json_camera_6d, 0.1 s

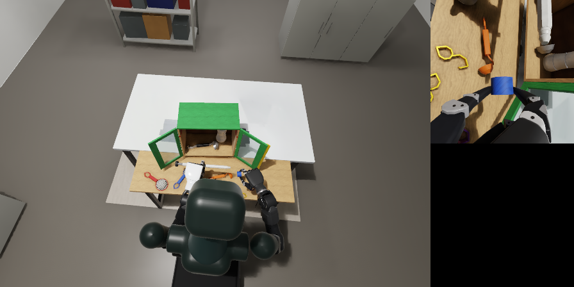R 140 172 1218, -48 -11 87, -5 -99 -16, 29, tips 21 69 204, 17 118 202, 3 69 135, -20 76 137, -43 84 138. L -61 121 1199, 44 -34 83, 3 -92 -39, 15, tips 7 93 183, 9 131 179, 20 97 133, 42 104 129, 65 111 125. Camera 1277, 2 -49 -87
{"right": {"position": [0.140, 0.172, 1.218], "rotation": [-0.877, 0.120, -0.465, -0.053, -0.987, -0.155], "gripper": 0.029, "thumb": [0.021, 0.069, 0.204], "index": [0.017, 0.118, 0.202], "middle": [0.003, 0.069, 0.135], "ring": [-0.020, 0.076, 0.137], "little": [-0.043, 0.084, 0.138]}, "left": {"position": [-0.061, 0.121, 1.199], "rotation": [-0.899, -0.191, 0.393, 0.026, -0.921, -0.389], "gripper": 0.015, "thumb": [0.007, 0.093, 0.183], "index": [0.009, 0.131, 0.179], "middle": [0.020, 0.097, 0.133], "ring": [0.042, 0.104, 0.129], "little": [0.065, 0.111, 0.125]}}

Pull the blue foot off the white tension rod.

{"right": {"position": [0.151, 0.189, 1.245], "rotation": [-0.860, 0.083, -0.504, -0.090, -0.996, -0.011], "gripper": 0.000, "thumb": [0.021, 0.069, 0.204], "index": [0.017, 0.118, 0.202], "middle": [0.003, 0.069, 0.135], "ring": [-0.020, 0.076, 0.137], "little": [-0.043, 0.084, 0.138]}, "left": {"position": [-0.061, 0.121, 1.199], "rotation": [-0.899, -0.192, 0.393, 0.026, -0.921, -0.389], "gripper": 0.000, "thumb": [0.007, 0.093, 0.183], "index": [0.009, 0.131, 0.179], "middle": [0.020, 0.097, 0.133], "ring": [0.042, 0.104, 0.129], "little": [0.065, 0.111, 0.125]}}
